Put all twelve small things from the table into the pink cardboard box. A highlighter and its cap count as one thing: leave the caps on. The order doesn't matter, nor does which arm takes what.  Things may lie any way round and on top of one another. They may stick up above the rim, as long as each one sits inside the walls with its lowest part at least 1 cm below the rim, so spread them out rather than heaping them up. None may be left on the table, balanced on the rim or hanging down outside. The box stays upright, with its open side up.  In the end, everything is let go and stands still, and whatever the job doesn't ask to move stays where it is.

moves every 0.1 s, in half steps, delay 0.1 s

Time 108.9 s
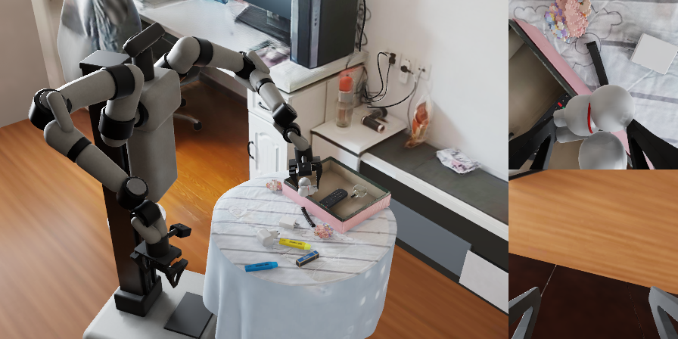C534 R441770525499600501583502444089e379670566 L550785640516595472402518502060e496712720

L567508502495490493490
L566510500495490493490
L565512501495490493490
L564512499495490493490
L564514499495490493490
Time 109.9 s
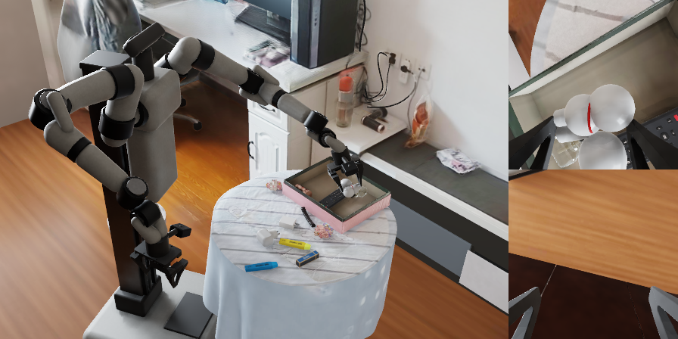C534 R441770525499600501583502444089e379670566 L587789644534589471407529479060e501720706

L529526493499496496490
L513534491499498498490
L515538490
L515542494499498498490
L505530496
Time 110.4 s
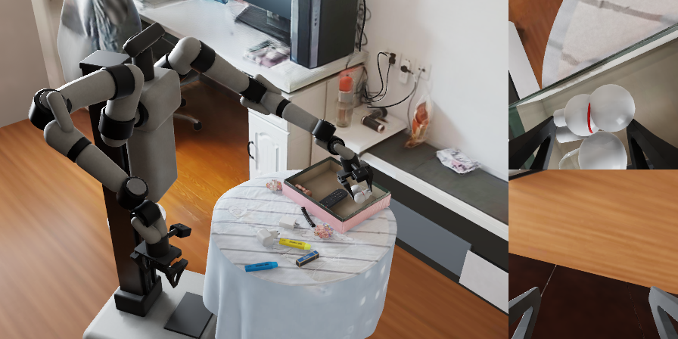C534 R441770525499600501583502444089e379670566 L594797645537589472408530475060e501724698

L500522489
L501520491
L500522494
L497524497
L497520497
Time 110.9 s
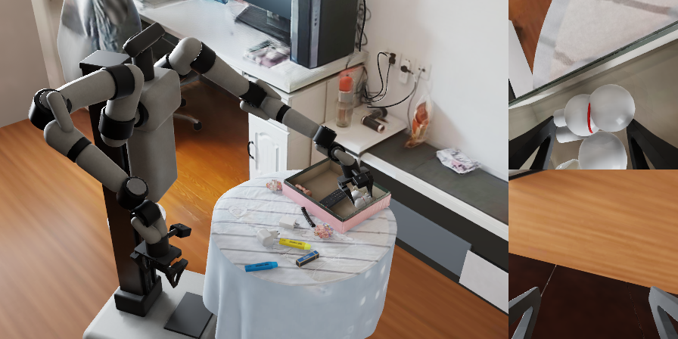C534 R441770525499600501583502444089e379670566 L594801644537588471408530475060e501726694

L500512496
L500512496
L500514496
L498518494
L498514494
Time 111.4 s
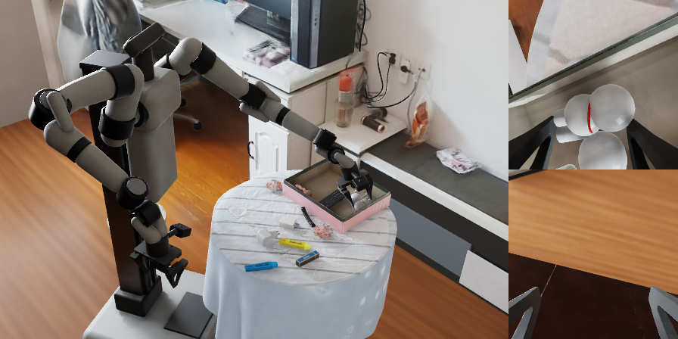C534 R441770525499600501583502444089e379670566 L594804645537588471408530475060e501727693

L498508494499502498514
L500504496499500498513
L501504497499500498510
L499504498
L499506496
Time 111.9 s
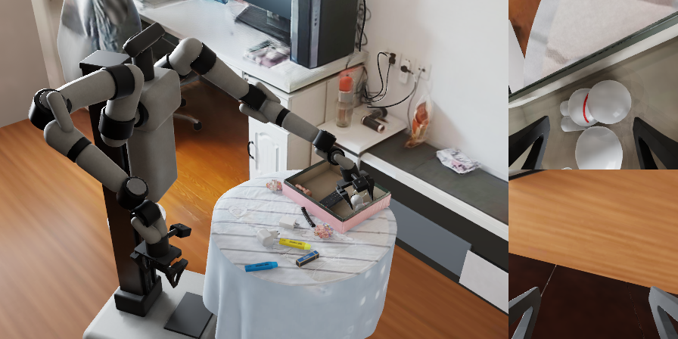C534 R441770525499600501583502444089e379670566 L594804644537588471408530475071e501727693

L499506498
L499506496
L499504496
L499504496
L499504496
L499506498
L499506498
L499504496
L499504496
L499504496
L499504496
L499504498
L499504498
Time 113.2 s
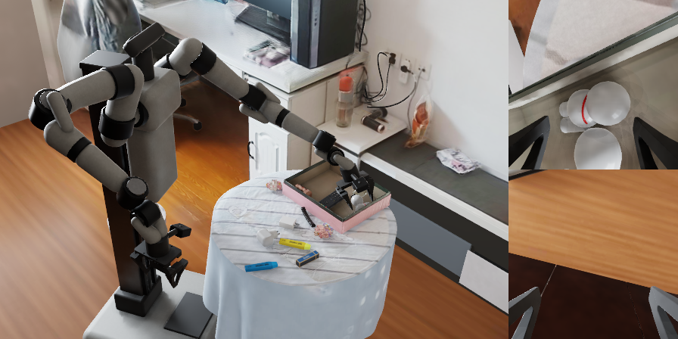C534 R441770525499600501583502444089e379670566 L594805644537588471408531475071e501727693

hold
hold
L493482505
L485466510
L473448519503504501500
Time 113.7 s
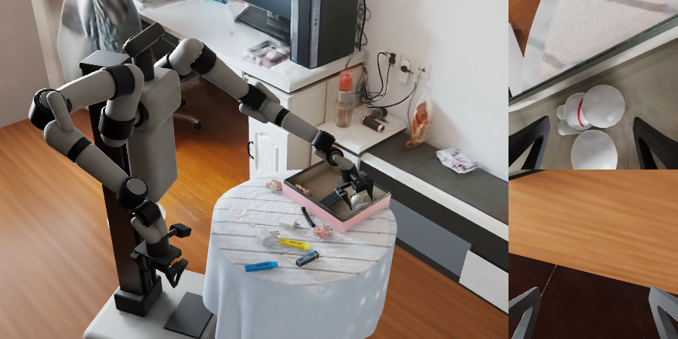C534 R441770525499600501583502444089e379670566 L591802642537587469408530476071e501726696

L467440532507506502500
L458444518511516502500
L451452500513522501500
L439468487512526504506
L436474480511526506506
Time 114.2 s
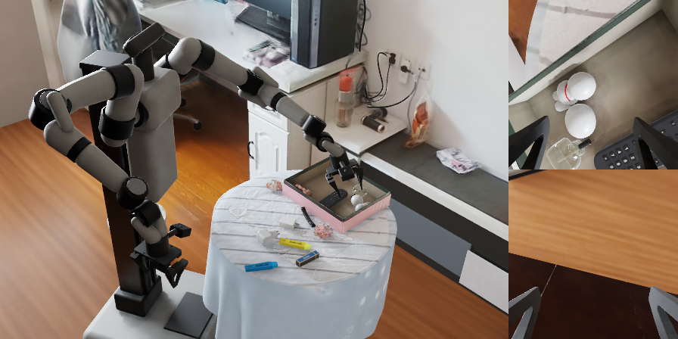C534 R441770525499600501583502444089e379670566 L581791642533590470406532491073e500720708

L440478483513526506506
L440480478514526503500
L439482474512526504500
L439486474512526504500
L441488476514526503500
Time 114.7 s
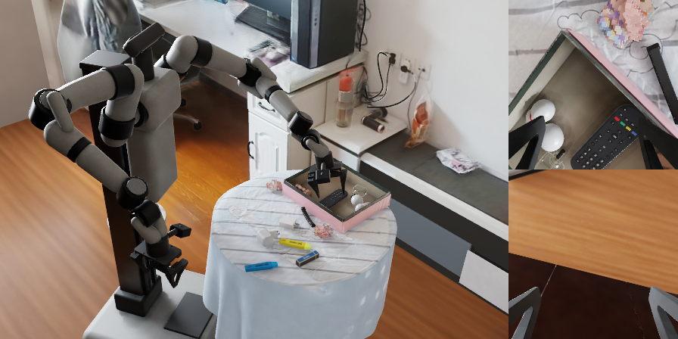C534 R441770525499600501583502444089e379670566 L562787634521594473406527520079e500712711

L440490472514526503500
L440490465512526504500
L438490462512528504500
L435492459512528504500
L435494459512528504500
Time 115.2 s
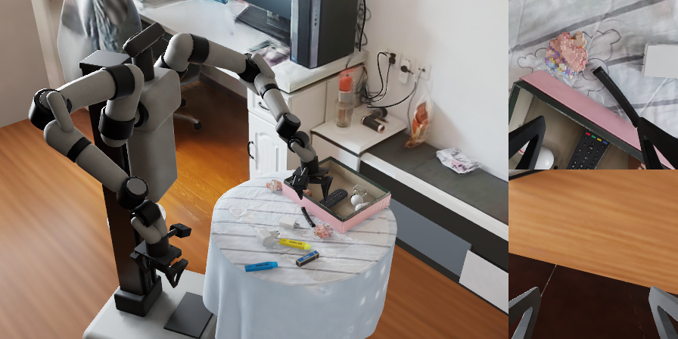C534 R441770525499600501583502444089e379670566 L547786626512597480412520544079e500708708

L460496475507518502500
L460498475507518502500
L451502472510524503500
L433506459512530504500
L431502456512530504500
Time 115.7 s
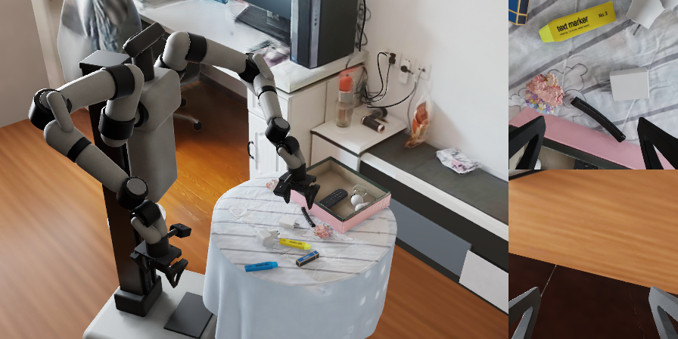C534 R441770525499600501583502444089e379670566 L534787619507599487422514561079e501706703

L459498473508518503500
L462502474507518502500
L451510474510522503500
L457508478508518503500
L464508478508516503500
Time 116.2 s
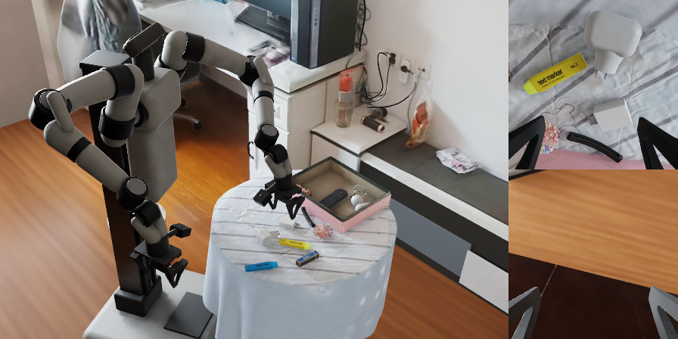C534 R441770525499600501583502444089e379670566 L521789611502600492435507575079e502705696

L473512485509516501500
L465514481507516502500
L471508486505512502500
L481508490505508502500
L486512497504506500500
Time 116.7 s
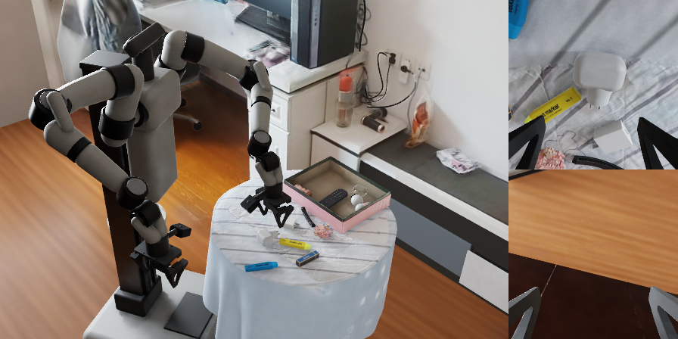C534 R441770525499600501583502444089e379670566 L516791607501600496442504582079e502706691

L483512496504506500500
L485510495503504501500
L488510496503504501500
L489512500
L487512501504504500500
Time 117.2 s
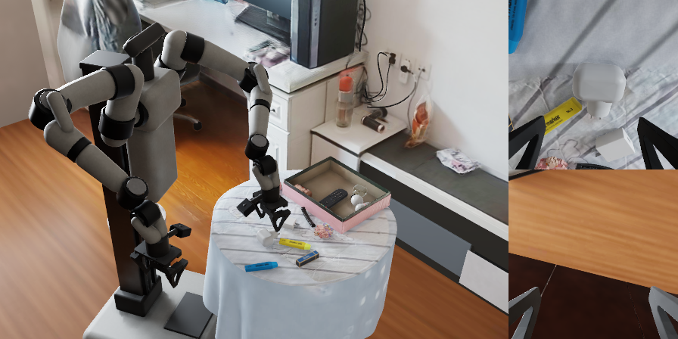C534 R441770525499600501583502444089e379670566 L513793605501600497445503583079e502707688

L487510499
L489508500
L494504502
L498504507
L500504506
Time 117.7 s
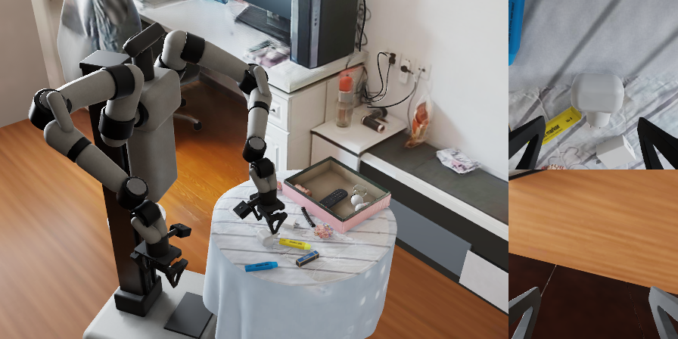C534 R441770525499600501583502444089e379670566 L511794604501600498447502585079e502708687

L500504506
L500504506
L498504507
L498504505
L498504505
L498502505
L500502504
L500502504
L500502504
L500502504
L500502504
L500502504
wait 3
L498516501501502502500
L494532502501504502500
L492546501
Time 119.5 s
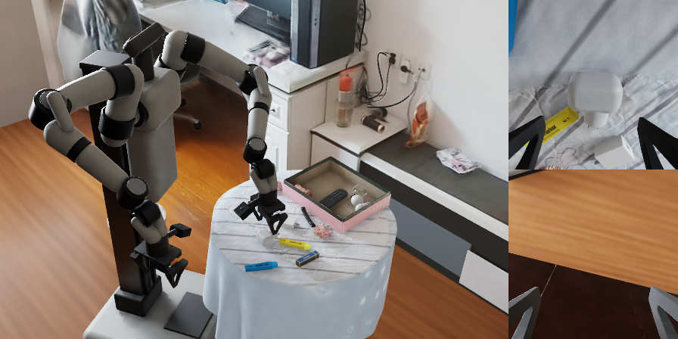C534 R441770525499600501583502444089e379670566 L512797606500600500447500585079e501710687

L490546495498504501500
L495538491
L498530494
L498522494498502501492
L497516493498502501492
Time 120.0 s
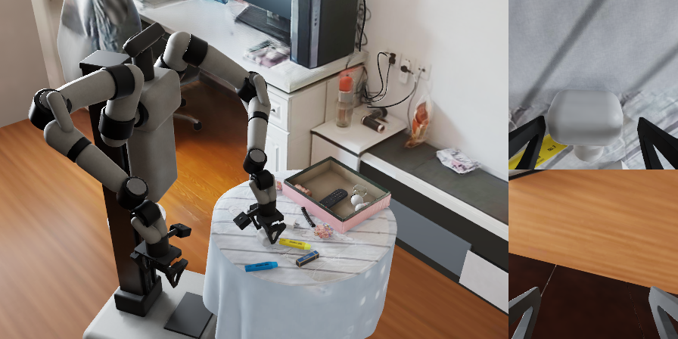C534 R441770525499600501583502444089e379670566 L511807607499600500448499585076e501714685

L497506493497502499485
L497500493497502499485
L500498494497500499485
L500498494497500499485
L500498494497500499485
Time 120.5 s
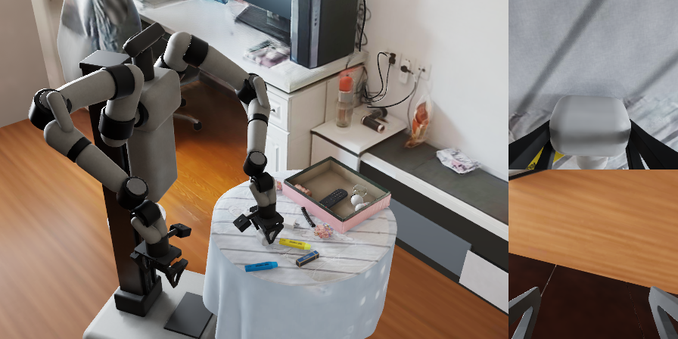C534 R441770525499600501583502444089e379670566 L511808607499600500448499585054e501715685

L500498494498502501485
L500498494498502501492
L498498494498500501492
L498482494497500499492
L498464494
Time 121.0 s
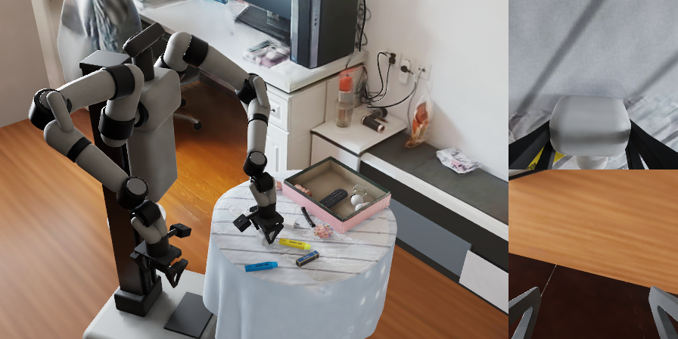C534 R441770525499600501583502444089e379670566 L510807606499600500449500586054e501714685

L502434493
L509418501
L513424499
L511442500
L505472502
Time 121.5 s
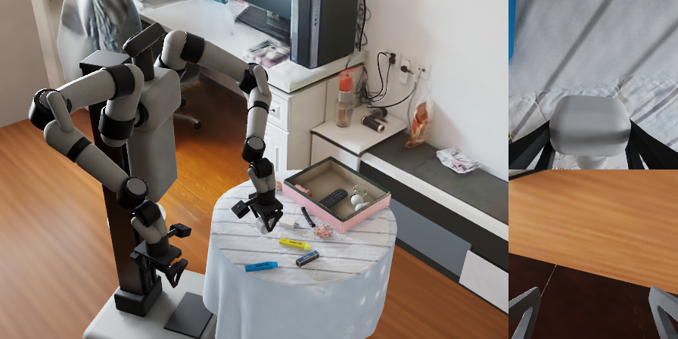C534 R441770525499600501583502444089e379670566 L510792605500600499450501586054e502707687

L503488501
L504494500
L503494501
L502494499
L502494499
L502494499
L502494499
L502494499
L502494499
L503494497
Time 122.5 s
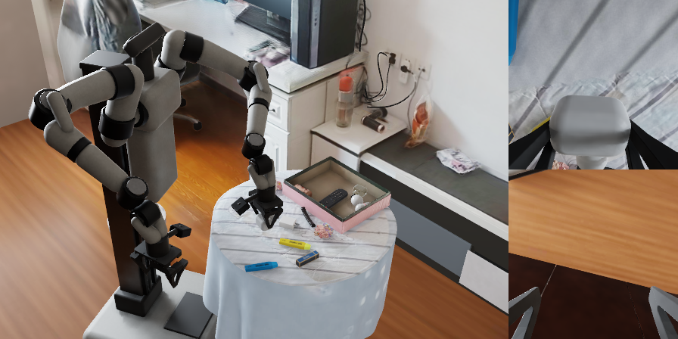C534 R441770525499600501583502444089e379670566 L510791606500600499449501586054e502706688

L503496497
hold
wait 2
L509492513
L522486528
L540482547
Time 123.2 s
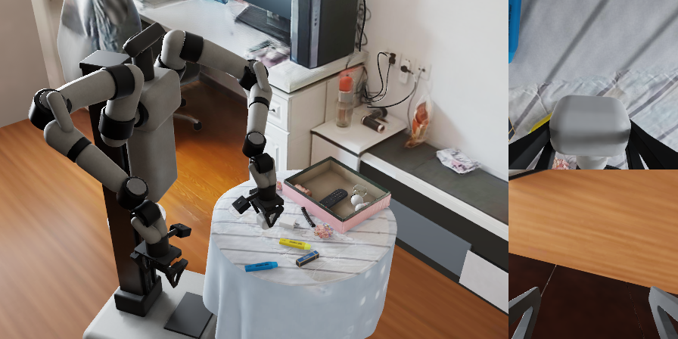C534 R441770525499600501583502444089e379670566 L512790608500600499449501586054e502704691

L546484557502498499490
L545486560
L545486560500498500490
L545488560
L546490559500496500490
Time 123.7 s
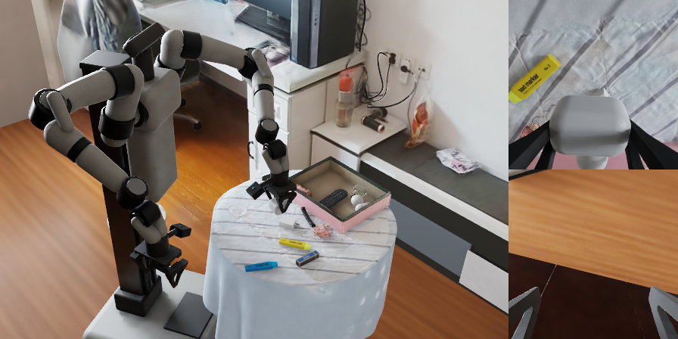C534 R441770525499600501583502444089e379670566 L523786622500600500447501585054e501699701

L546494559
L546496557
L550498562
L550498564500496500490
L549498560
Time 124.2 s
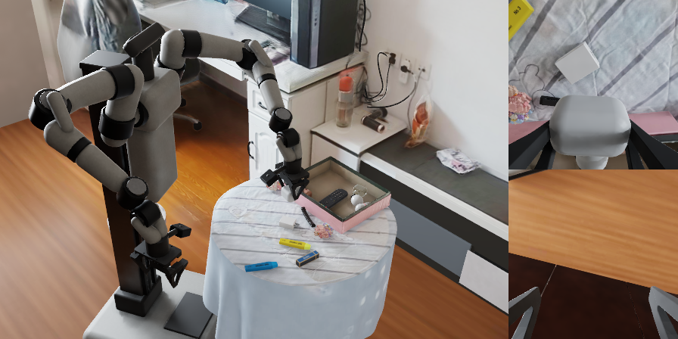C534 R441770525499600501583502444089e379670566 L534785636500600500446500584054e498696710

L547502561
L545506562500498500490
L545510562
L545512560499496498490
L546514559
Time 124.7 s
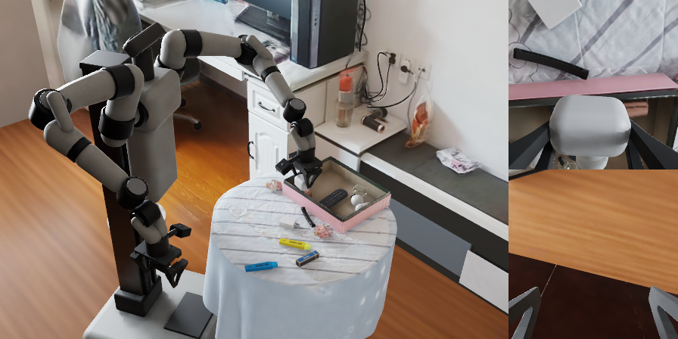C534 R441770525499600501583502444089e379670566 L544785649499600500444499583054e497695715

L545518560
L545522560500498500490
L539536556
L534546549
L515534528
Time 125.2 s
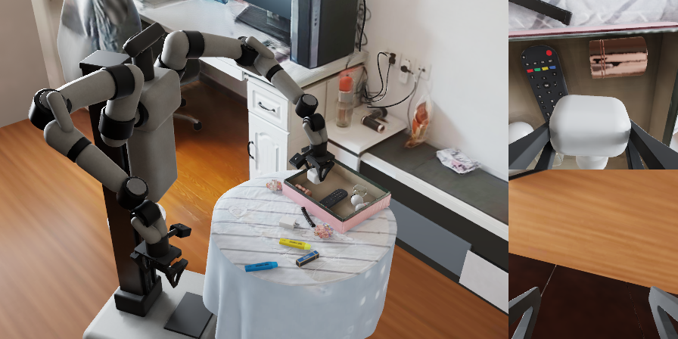C534 R441770525499600501583502444089e379670566 L557790665500600500442500581054e497698717

L500540504
L496544489
L495550491
L493536498
L498526494
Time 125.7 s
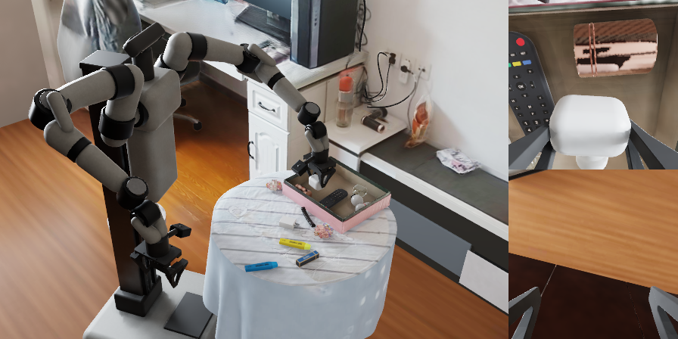C534 R441770525499600501583502444089e379670566 L557799666500600501442499581054e498703716

L502522493
L497524493
L494526496
L496520495
L498514494
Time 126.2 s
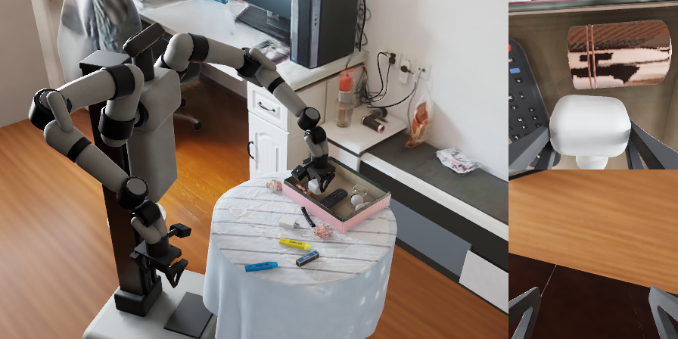C534 R441770525499600501583502444089e379670566 L558803666500600501442499581054e498706715

L500512494
L500516494
L498518494
L495514493
L496508495498502501515
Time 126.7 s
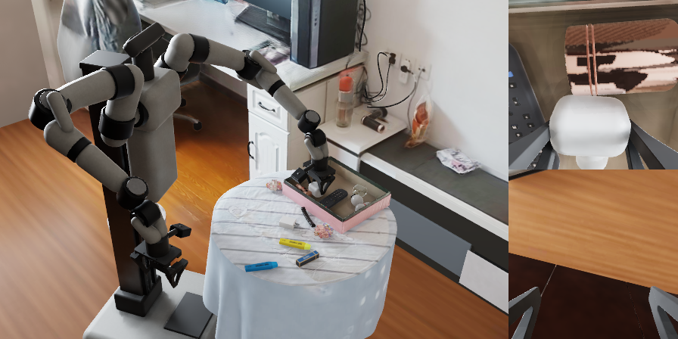C534 R441770525499600501583502444089e379670566 L558806666500600501442499581054e498707714

L499504496498500501515
L499504496498500501511
L497506497
L497506497
L497506497
L497504497
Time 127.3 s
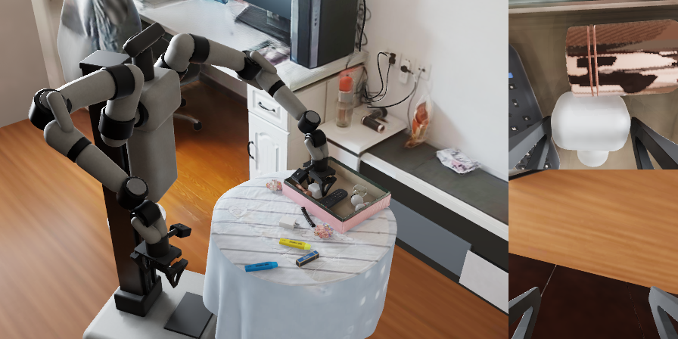C534 R441770525499600501583502444089e379670566 L558806666500600500441500581067e498708714

L499504496
L499504496
L497504497
L497504497
L497504497
L497504497
L497504497
L497504497
L497504497
L497502497
hold
L499484498
L499468498
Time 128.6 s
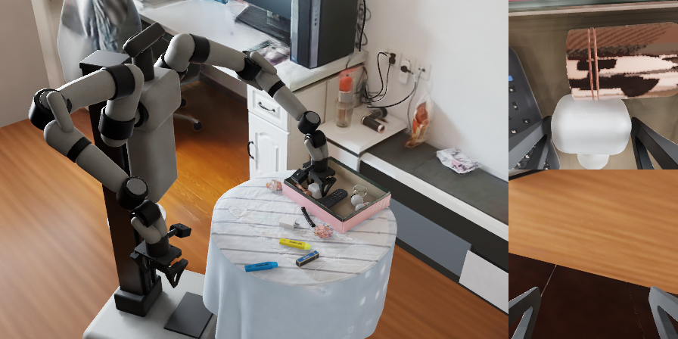C534 R441770525499600501583502444089e379670566 L558806666499600500442500581067e498706714

L501440502
L504422509
L491424516502508495505
L477436519503518492505
L457460527505526492505
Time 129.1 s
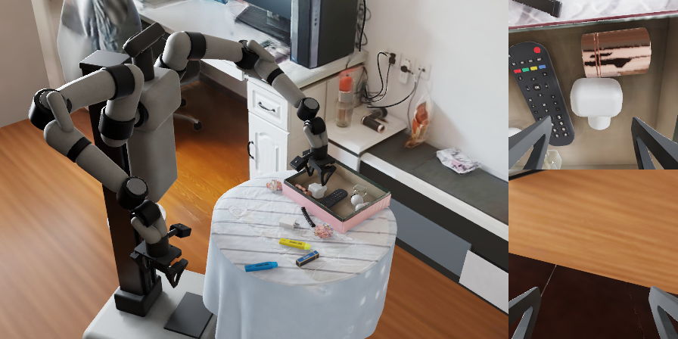C534 R441770525499600501583502444089e379670566 L556792664501600498446502584070e496699718

L447476529505532490500
L442486529504534488500
L442490529502534489500
L442496529502534489500
L441500529504534488500
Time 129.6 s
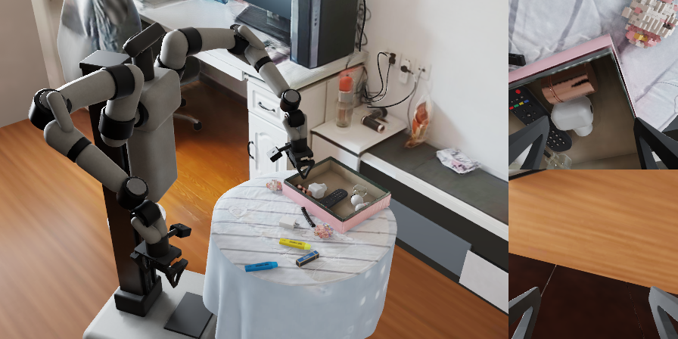C534 R441770525499600501583502444089e379670566 L539788670510599499477503597073e488689728

L440504527504534488500
L443506524503534490500
L469502519502518493500
L473504515502516493500
L472506511502520493500
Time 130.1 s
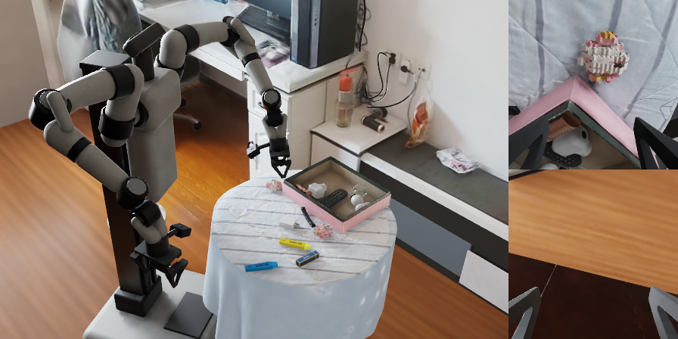C534 R441770525499600501583502444089e379670566 L527791674517599498500502600073e482685733

L465510514502520495500
L479506512500512496500
L484504508500508496500
L488506507501506497500
L484508508
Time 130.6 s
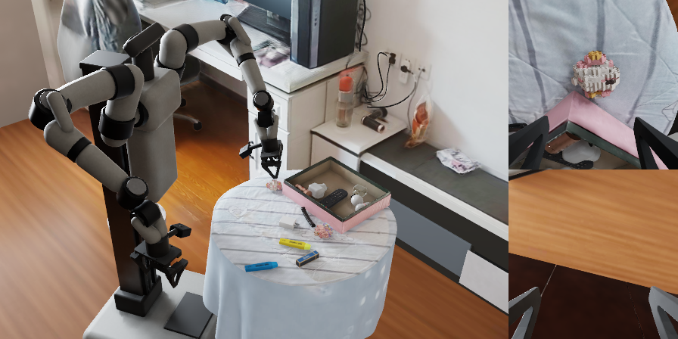C534 R441770525499600501583502444089e379670566 L521793676520598497513501599073e480684735

L490506506499504498500
L488506507
L488508507499502498500
L490506506501502497500
L490506506
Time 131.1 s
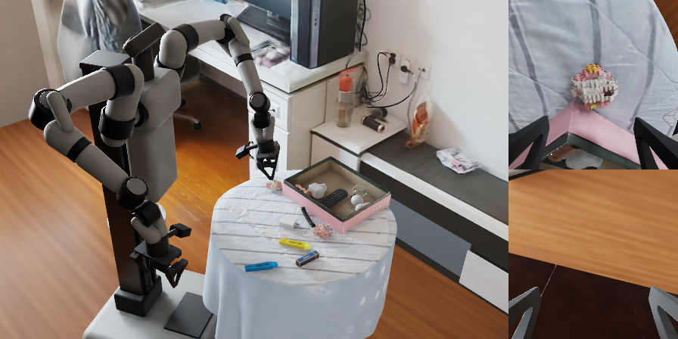C534 R441770525499600501583502444089e379670566 L518795677521598496517500599073e479684736

L493504505
L498502507
L498502507
L500500504
L500500504
L498502505
L498502505
L498500505
L500500504
L500500504
L500500504
L500500504
L500500504
L503518503
L507536502
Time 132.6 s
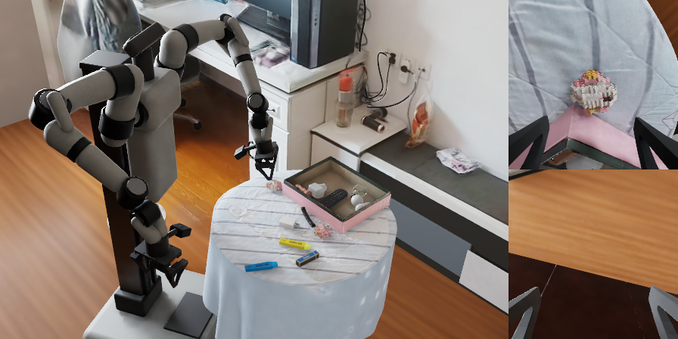C534 R441770525499600501583502444089e379670566 L518795677522598496517500599073e479685736

L508552499
L510554492
L509546490
L509536490
L507524491497502499494
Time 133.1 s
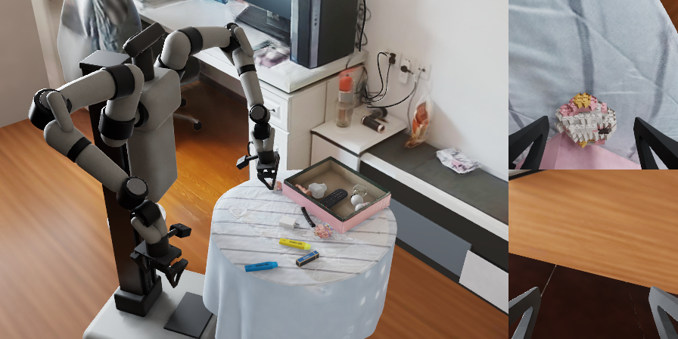C534 R441770525499600501583502444089e379670566 L520807678521598497516499599073e484692733

L505518492497502499494
L506508493497502499489
L504502494498502501489
L504498494500500500489
L504500494500500500489
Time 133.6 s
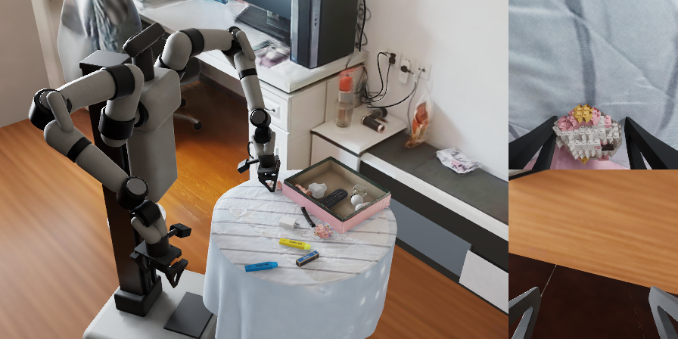C534 R441770525499600501583502444089e379670566 L520810678522598496517500599053e485694732

L502500495500502500489
L504498494499502498489
L503498497499500498489
L501500497500500500494
L504500499500500500494
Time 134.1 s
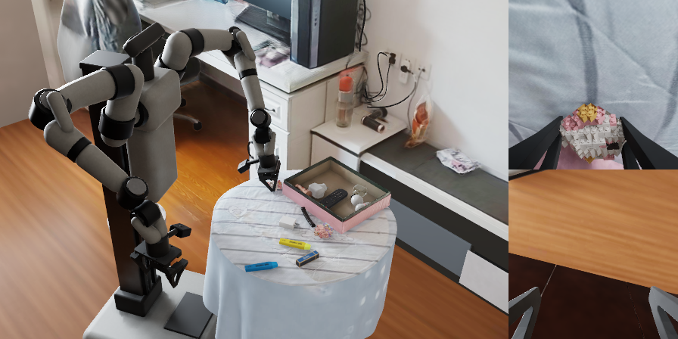C534 R441770525499600501583502444089e379670566 L520810678522598496517500599047e485693732

L503480497500500500494
L501462497500500500505
L504430499
L504412505
L508420503
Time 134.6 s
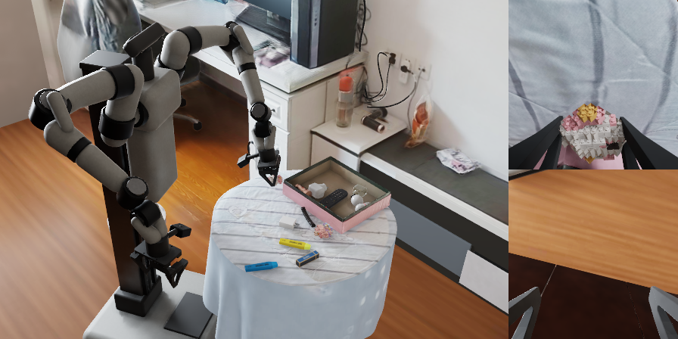C534 R441770525499600501583502444089e379670566 L520798676522597495518501598047e482688734

L506440504
L501470504
L503486501
L503496501
hold
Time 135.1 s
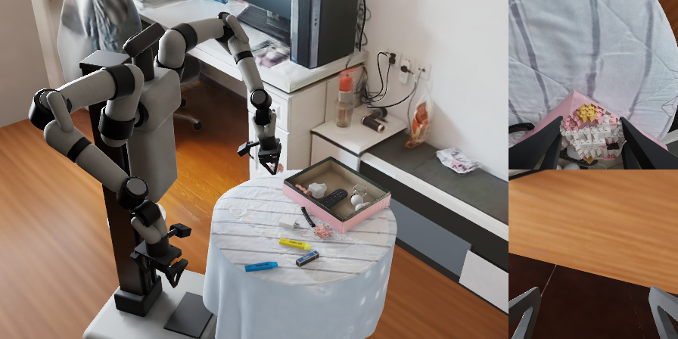C534 R441770525499600501583502444089e379670566 L521791677522597495517501598047e478682736

hold
L516490502501494502500
L531484503501490502500
L556480502501480497500
L564482499501472497500
L567488496500468500500
L569492497500468500500
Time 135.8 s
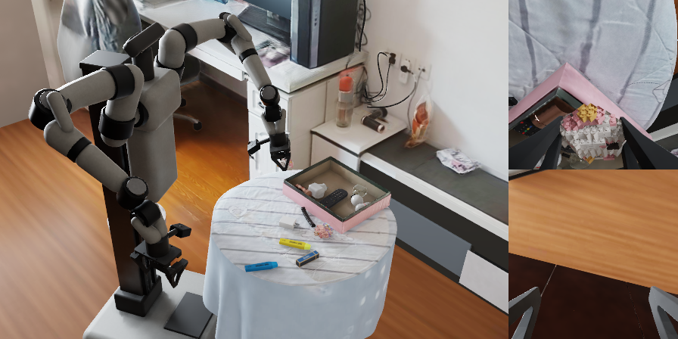C534 R441770525499600501583502444089e379670566 L533787678522597500498501600047e481683734

L566500498500468500500
L565502496500468500500
L565504496500468500500
L565506496499470503500
L562510495499470503500
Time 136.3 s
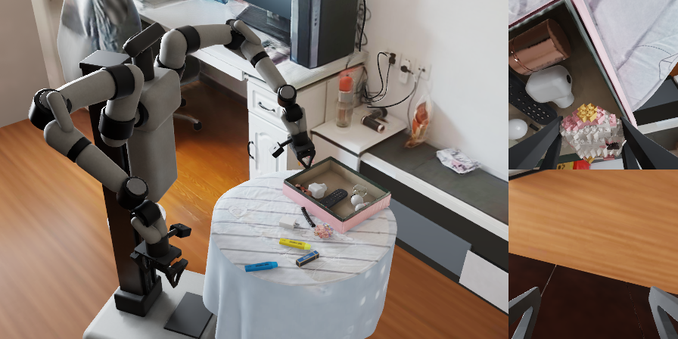C534 R441770525499600501583502444089e379670566 L549786678522597506472501596047e487687729

L562514495500468500500
L560518494500468500500
L561520491499468503500
L562524493499468503500
L557530493499468503500
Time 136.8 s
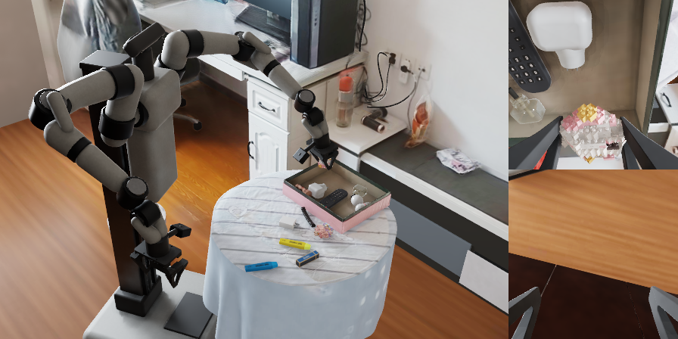C534 R441770525499600501583502444089e379670566 L567788679520597512446501584047e494695721

L548542490499470503500
L543548490499470503500
L524534489501482502500
L508536488501492502500
L508538493500494500500
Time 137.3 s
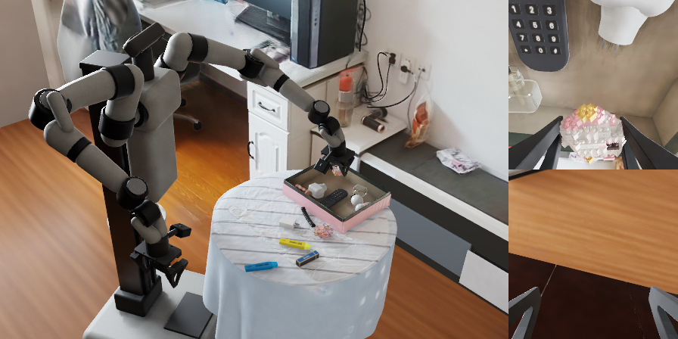C534 R441770525499600501583502444089e379670566 L579796678516598515428501569047e500706710

L507542497500492500500
L500530496
L503522490
L505518492
L504520494
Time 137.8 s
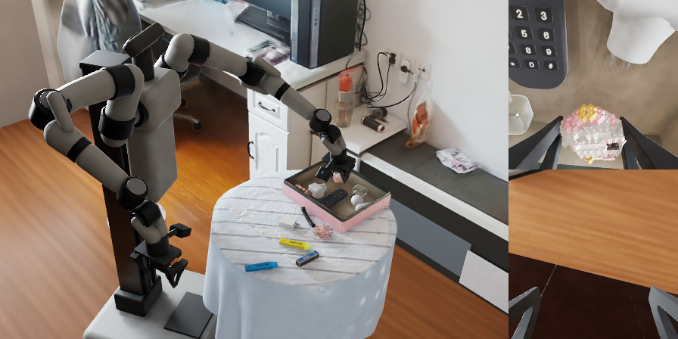C534 R441770525499600501583502444089e379670566 L580803679515597517425500566047e501710706

L498520494
L499516492
L501510491
L502510493
L500514494
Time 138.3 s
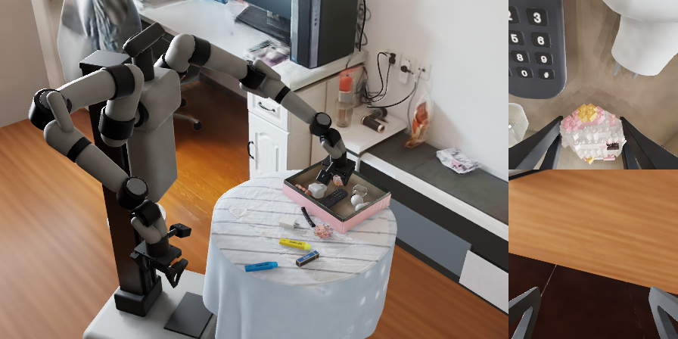C534 R441770525499600501583502444089e379670566 L580807679515597517424500565047e501713705

L500514494
L499510492498502501517
L501504491498502501517
L502502493499502498512
L500502494
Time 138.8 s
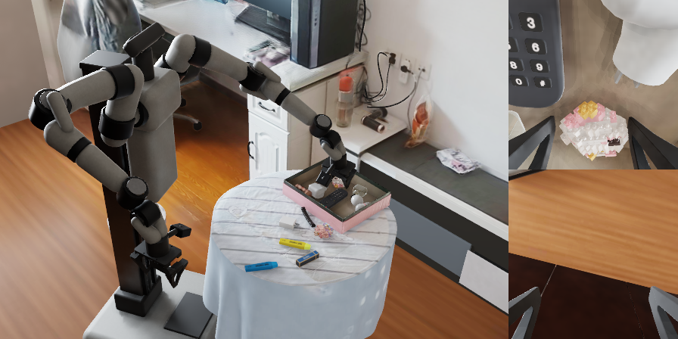C534 R441770525499600501583502444089e379670566 L580808679514598517424500565062e501714704

L500502496
L500502496
L500502496
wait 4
L499484496
L495466493
